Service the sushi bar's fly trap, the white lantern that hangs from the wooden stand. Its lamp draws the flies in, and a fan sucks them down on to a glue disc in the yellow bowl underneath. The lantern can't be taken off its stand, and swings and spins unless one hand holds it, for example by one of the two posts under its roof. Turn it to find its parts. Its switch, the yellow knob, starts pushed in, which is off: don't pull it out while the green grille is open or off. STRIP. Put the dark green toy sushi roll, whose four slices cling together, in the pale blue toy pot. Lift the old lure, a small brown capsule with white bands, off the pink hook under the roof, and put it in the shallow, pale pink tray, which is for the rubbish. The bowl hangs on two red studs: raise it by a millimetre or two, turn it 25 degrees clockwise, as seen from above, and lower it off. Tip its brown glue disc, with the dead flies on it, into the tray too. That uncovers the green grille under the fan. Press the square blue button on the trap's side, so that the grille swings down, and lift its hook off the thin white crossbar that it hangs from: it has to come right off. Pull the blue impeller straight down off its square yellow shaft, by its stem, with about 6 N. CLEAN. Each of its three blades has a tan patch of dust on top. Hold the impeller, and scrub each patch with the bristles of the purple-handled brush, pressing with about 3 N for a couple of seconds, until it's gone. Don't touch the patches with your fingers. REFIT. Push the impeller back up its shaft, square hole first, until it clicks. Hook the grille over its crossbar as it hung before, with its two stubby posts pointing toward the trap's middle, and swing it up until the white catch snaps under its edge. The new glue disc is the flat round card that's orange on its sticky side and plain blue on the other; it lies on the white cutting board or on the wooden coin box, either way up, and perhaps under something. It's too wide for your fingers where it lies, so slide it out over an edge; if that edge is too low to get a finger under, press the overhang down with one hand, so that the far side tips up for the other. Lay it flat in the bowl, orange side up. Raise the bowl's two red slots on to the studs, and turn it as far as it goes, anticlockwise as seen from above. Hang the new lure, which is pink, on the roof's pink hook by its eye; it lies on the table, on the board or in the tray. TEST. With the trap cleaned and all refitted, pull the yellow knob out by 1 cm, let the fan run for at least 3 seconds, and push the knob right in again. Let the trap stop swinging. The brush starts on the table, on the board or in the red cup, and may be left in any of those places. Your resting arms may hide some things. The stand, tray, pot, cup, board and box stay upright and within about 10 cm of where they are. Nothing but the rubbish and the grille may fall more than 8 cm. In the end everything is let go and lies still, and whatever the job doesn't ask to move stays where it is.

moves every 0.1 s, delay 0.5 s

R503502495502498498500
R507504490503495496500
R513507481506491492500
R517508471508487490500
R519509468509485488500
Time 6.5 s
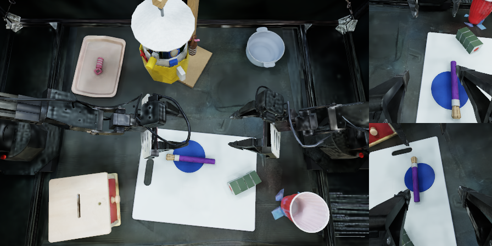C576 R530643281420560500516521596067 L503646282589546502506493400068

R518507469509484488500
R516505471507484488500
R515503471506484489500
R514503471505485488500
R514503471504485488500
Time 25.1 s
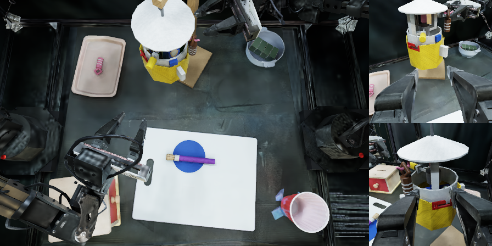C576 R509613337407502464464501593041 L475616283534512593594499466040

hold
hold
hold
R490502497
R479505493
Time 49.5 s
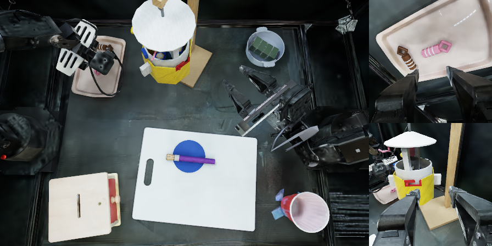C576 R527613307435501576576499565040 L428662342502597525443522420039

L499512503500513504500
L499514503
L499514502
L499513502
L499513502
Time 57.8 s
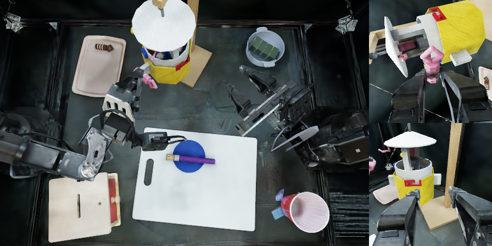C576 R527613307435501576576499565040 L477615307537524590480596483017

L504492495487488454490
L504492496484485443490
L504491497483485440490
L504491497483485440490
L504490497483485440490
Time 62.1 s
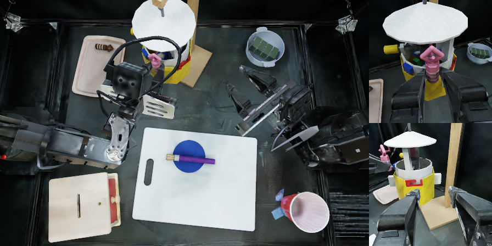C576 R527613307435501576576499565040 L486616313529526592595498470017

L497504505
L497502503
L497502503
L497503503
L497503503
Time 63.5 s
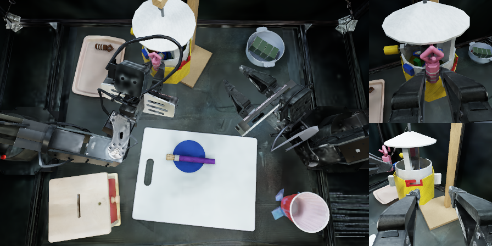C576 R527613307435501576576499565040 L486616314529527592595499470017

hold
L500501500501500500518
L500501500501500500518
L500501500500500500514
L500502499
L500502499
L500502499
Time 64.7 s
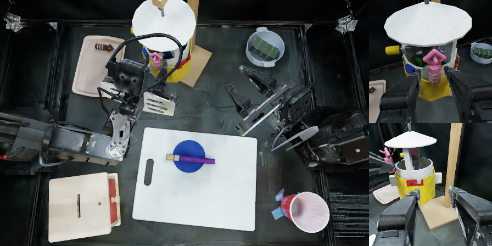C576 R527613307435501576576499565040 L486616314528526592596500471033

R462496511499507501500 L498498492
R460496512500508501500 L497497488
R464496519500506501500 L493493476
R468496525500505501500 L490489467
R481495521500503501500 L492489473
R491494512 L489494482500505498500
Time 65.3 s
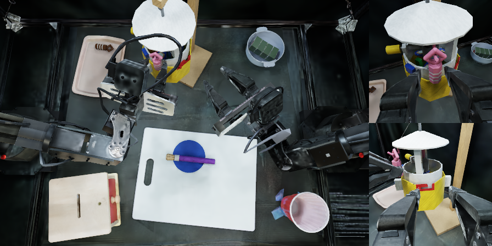C576 R514614307439502579579498561040 L485616314528527592596500471033

R497494505 L484499489501509498500
R498494503 L478508495501515498500
R499494503 L477514498501520498500
R499494502 L475518503502521498500
R500495502 L475519504502521499500
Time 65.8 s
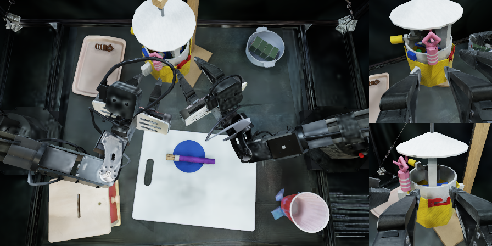C576 R501614313445503583583498555040 L482615304528526592595501470033

R500496503 L484512501501515499500
R500497502 L487512502501514499500
R501497502 L487513504502513499500
R501498500 L487514506502513500500
R501497500 L491510505502508500500
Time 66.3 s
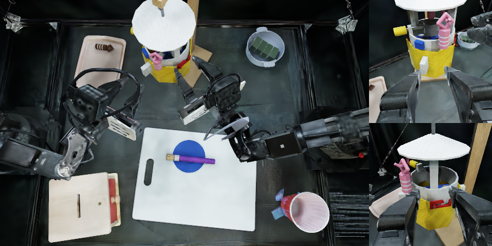C576 R501614313445502583583498555040 L472621304550524583586500449033

R501498500 L498507507501505500500
L504505508
L505504509
L505505508
L505504507501501501500
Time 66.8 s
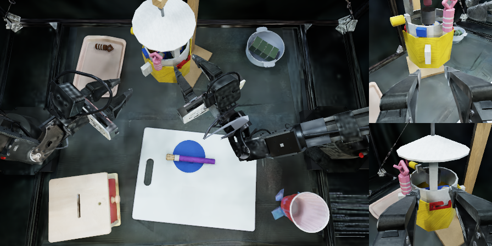C576 R500613314445502583583498555040 L466627305567522571573499432033

L505505507
L505505508
L503505506
L502503504
L501502502
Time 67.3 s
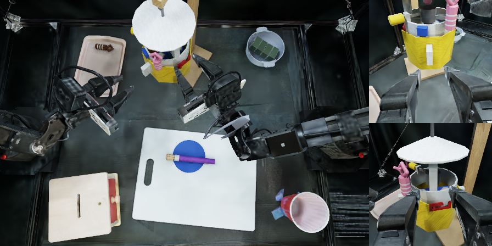C576 R501613314445502583583498555040 L467628307569521569571499429033

hold
hold
hold
hold
hold
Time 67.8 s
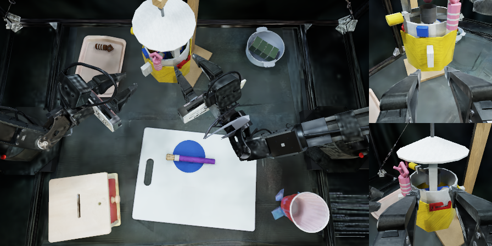C576 R501613314445502583583498555040 L469630309570521568570499429033

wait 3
R495501507500501500500
R492501513
R489500517500502501500
R491501512
R492501509
R492501507
R492501508500501500500
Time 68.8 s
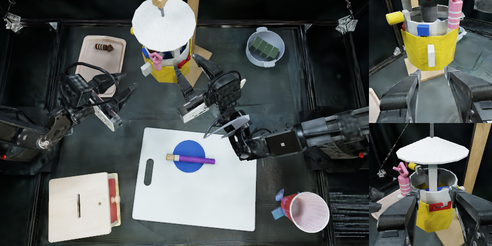C576 R500613315445502584584499555040 L468630310570521569570500429033

R492502509
R492501509
R493502509500501500500
R493501508
R495500504
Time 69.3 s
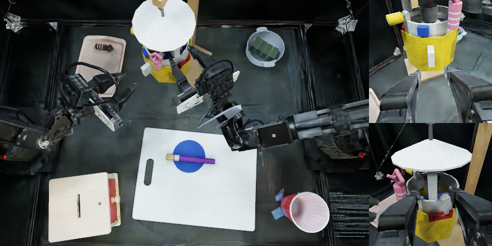C576 R498613320447502585585499553040 L469630310570521569570500429033

R496501502
R496501501
R496501501
R496500501500500500460
R497501501500500500460
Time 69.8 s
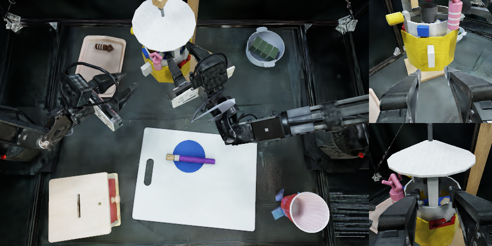C576 R496613323448502585585500552040 L469630310570521569570500429033

R498501501500500500475
R499500500500500500488
R499501500500500500488
R499500500500500500488
hold
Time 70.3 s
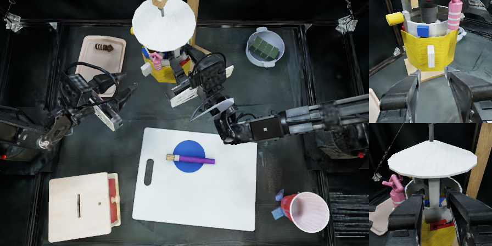C576 R495613323448502585585500552020 L469630310570521569570500429033

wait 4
L506502507501501500500
L512504513
L514506517
L514505515
L512505511501501500500
L508503506
L506502505
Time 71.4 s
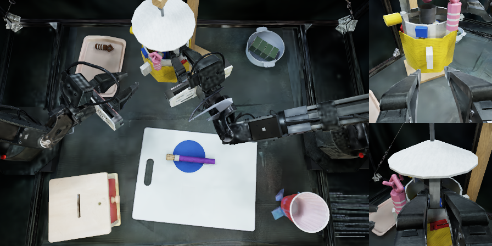C576 R495613323448502585585500552014 L469630310570521568570500428033

L506502504
L506503506
L506501506
L505501506
L506502506501500500500
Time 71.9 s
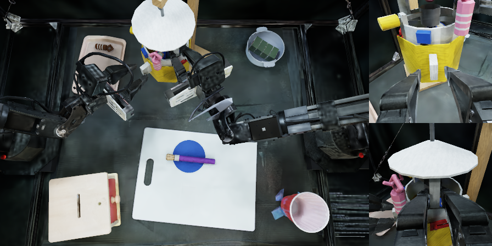C576 R495613323448502585585500552014 L475632317570519568570501428033

L504502503
L501501502
hold
hold
hold
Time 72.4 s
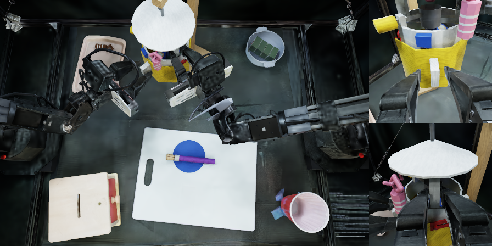C576 R495613323448502585585500552014 L477633319570519568569502428033

L500499500499500499467
L500499500500500500467
L500499500500500500481
L500500500500500500489
L500500500500500500489
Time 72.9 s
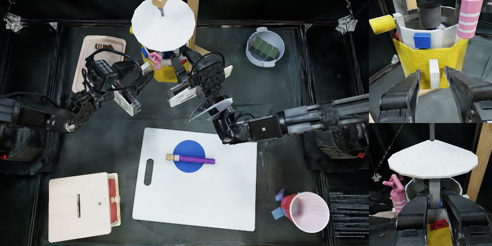C576 R495613323448502585585499552014 L478633320571519568569502428033

L500500500500500500489
hold
hold
hold
hold
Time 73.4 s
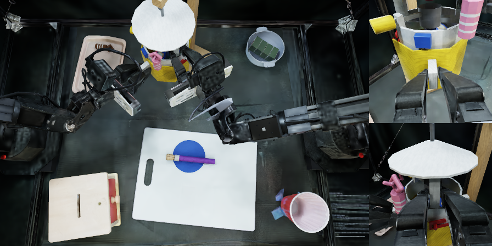C576 R495613323448502585585499552014 L478633320571519568569502428012

L499498501500502500490
L498497502500504500490
L497497503500508500490
L494499505500511500490
L493499505501510500490
L493499506501511501490
L493499506501512501490
L493499505501510501490
L494499505502510500490
L494499506502511500490
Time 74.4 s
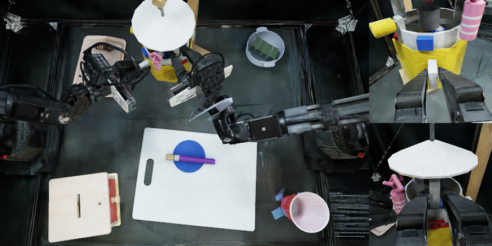C576 R495613323448502585585499552014 L478633321577519561562501421012

L494500505501510501490
L494499506501510501490
L494500507501511501490
L495499506502510500490
L497499507502509500490
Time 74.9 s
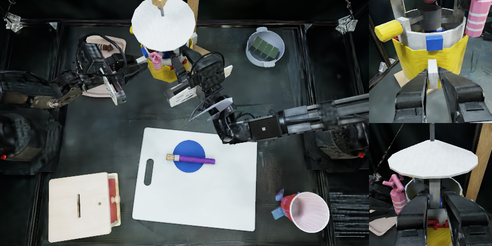C576 R495613323448502585585499552014 L476633324586520547548501412012

L497502508501509500490
L498504507501506500490
L498507507
L498508506
L497511506
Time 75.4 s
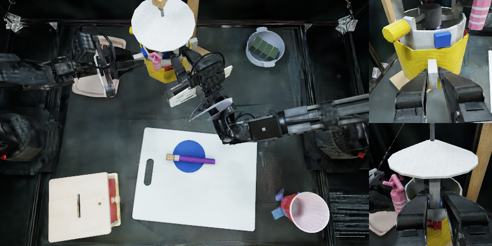C576 R495613323448502585585500552014 L474633326592520533533502406012

L497513505
L496512504
L496512503498497500490
L496512503498497500490
L496511504498498500490
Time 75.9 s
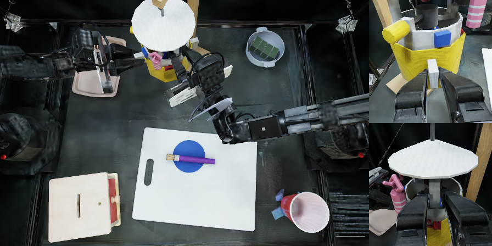C576 R495613323448502585585499552014 L474633326595519525525503403012

L496509503
L495506503
L495505502
L496503501
L497503499
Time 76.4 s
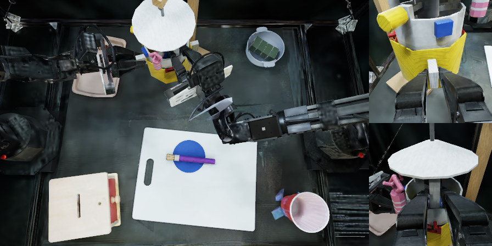C576 R495613323448502585585499552014 L475637327595519526525504403012

L497503499
L498502499
hold
hold
hold
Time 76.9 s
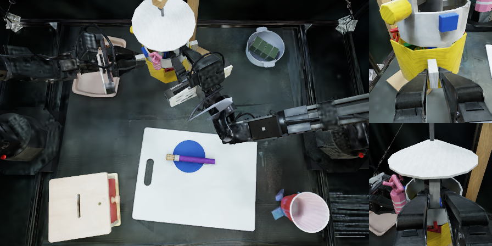C576 R495613323448502585585499552014 L474638328595519526526503404012

hold
L500509500
L500517500
L500528501
L500537501
L500532501
L488525507501499503490
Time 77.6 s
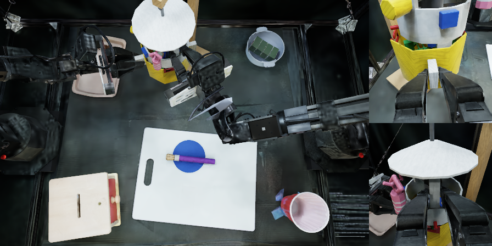C576 R495613323448502585585499552014 L473639328594519527527503404012

L476520512503500505490
L479513511503499504490
R501500501500497500490 L476505512504500506490
R502501501500493500490 L473499510505502508490
R503501501500489499490 L465494516506501510490
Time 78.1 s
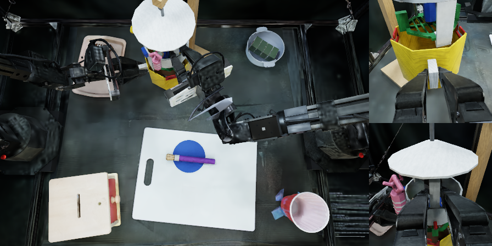C576 R495613323448502585585499552014 L473652328594520526526503404012

R504501501500486499490 L463491518507500511490
R504501502500486499490 L463490517508501511490
R503501500500490499490 L475493510506501508490
R504501501500487499490 L475493511506501508490
R505502502500482499490 L473490512506502510490
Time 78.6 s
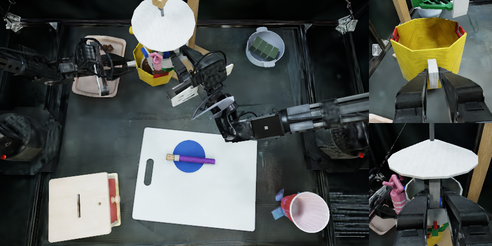C576 R495613323444502583583500556014 L462656334592528528525512404012

R506502503500479498490 L465487520508500511490
R506501504500478498490 L463486523510500512490
R506501503501481498490 L464486523510501512490
R505503503501484497490 L464485523509501512490
R505503502501486498490 L464485523509500512490
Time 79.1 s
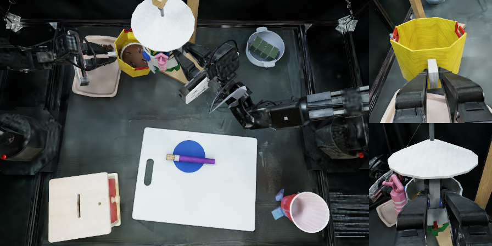C576 R496613324429502571571502571014 L448653340588538529522523405012

R504503502501487498490 L464484523510500512490
R504503503501488498490 L464484523510500512490
R504502502501488498490 L463484524510500512490
R504502503501485499490 L476488518522512515490
R504503504501483499490 L489491511534523519490
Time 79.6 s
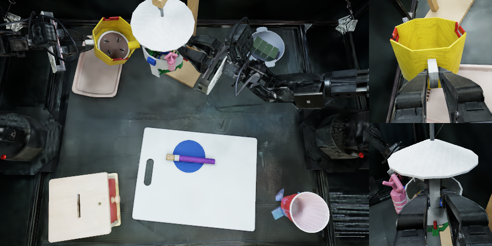C576 R497613326412503547547503588014 L432649347580550533515537408012

R504503505501481499490 L498494506541530521490
R502504505501480498490 L499494506542531521490
R500503503502486499490 L499495505541531520490
R499503502502494499490 L499497505540530520490
R498503500 L498498504540529520490
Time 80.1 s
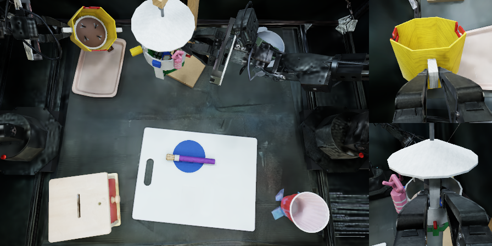C576 R499613327404503528528503596014 L418645354572558538496558419012

R498503499 L498499504540529520490
R498503499 L498500501527519512490
R498503499 L498502498515509504490
R498502499 L498503493512506499490
R498502499 L497503490515506497490
